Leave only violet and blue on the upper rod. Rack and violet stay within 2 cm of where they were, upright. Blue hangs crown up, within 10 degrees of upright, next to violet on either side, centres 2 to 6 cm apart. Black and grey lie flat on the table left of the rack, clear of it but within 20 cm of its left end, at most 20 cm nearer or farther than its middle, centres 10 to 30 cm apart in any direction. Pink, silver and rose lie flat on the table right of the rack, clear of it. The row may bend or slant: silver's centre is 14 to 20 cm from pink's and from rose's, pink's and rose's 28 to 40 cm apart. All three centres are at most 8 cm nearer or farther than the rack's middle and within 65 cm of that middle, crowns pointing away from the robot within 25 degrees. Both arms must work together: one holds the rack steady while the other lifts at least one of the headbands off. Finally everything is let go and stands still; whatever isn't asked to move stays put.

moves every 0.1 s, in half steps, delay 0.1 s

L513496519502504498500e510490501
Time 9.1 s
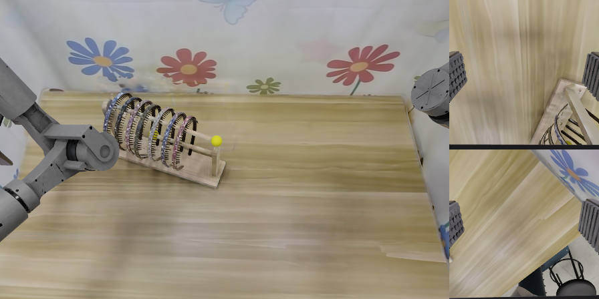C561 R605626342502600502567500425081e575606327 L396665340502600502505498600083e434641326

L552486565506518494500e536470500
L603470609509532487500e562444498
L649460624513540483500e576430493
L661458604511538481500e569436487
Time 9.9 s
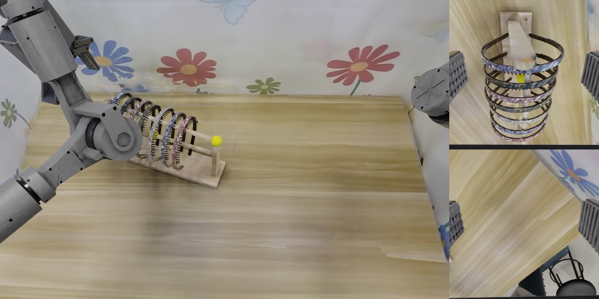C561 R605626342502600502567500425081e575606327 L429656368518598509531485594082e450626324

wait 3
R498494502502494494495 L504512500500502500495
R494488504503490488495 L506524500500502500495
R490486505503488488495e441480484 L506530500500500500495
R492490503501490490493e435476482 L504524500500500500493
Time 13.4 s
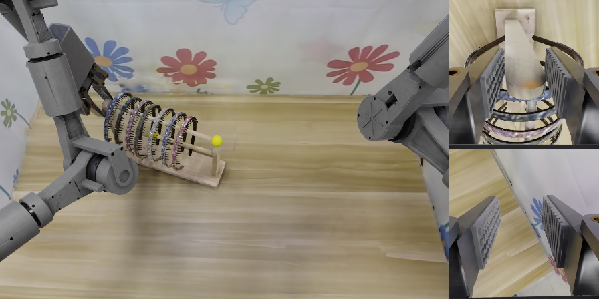C561 R599614345538590519585474453032e555608320 L433672368518598509532486594032e441645320

R500496502502496496500 Le480510503
R498496502500496496500
hold
hold
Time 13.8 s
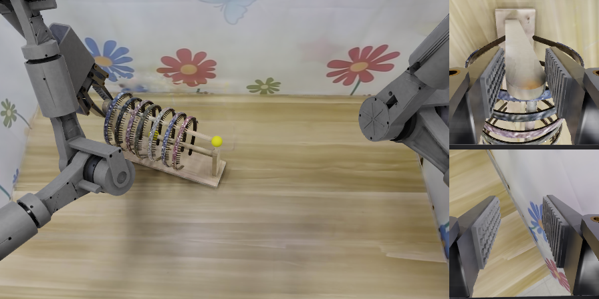C561 R599613346540589520585472454032e556608320 L433672368518598509533485593032e440646320

hold
hold
hold
hold
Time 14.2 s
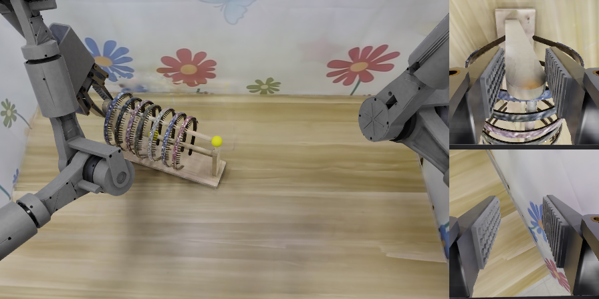C561 R599613346540589520585472454032e556608320 L433672368518598509533485593032e439646320

R500500502502500498500e500504500
R499498510506500494500e502510500
R495494522509500489500e506518500
R492492533515498485500e510526499
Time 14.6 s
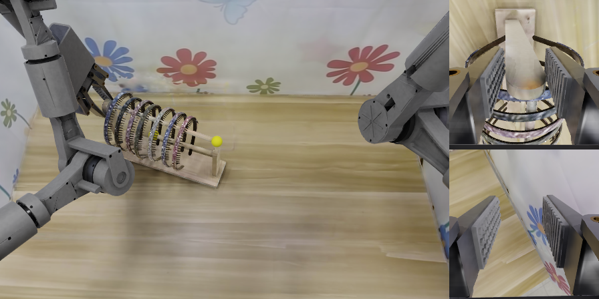C561 R599612348544587524584470454032e556611320 L433672368518598509533485593032e439646320

R487492541519496481500e514536499
R477494550521494477500e516546497
R465500552522490474500e520552495
R451508553524486474500e522558493
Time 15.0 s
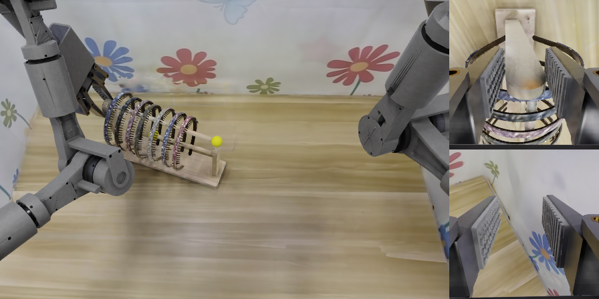C561 R594611357554576537581465453032e558618319 L433672368518598509533485593032e439646320

R437518552524482476500e525560490
R421534545523476478500e529562488
R410552536519472481500e531564486
R401572525515470483500e533564482
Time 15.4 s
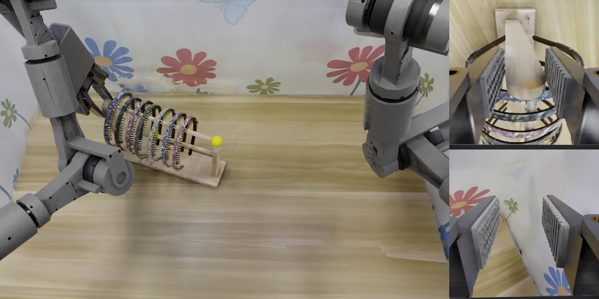C561 R576617369557556560582460460032e565632317 L433672368518598509533485593032e439646320

R396592509509466485500e535564480
R397612491503464488500e535562478
R402628472499464490500e536560476
R413640454493466492500e536556474
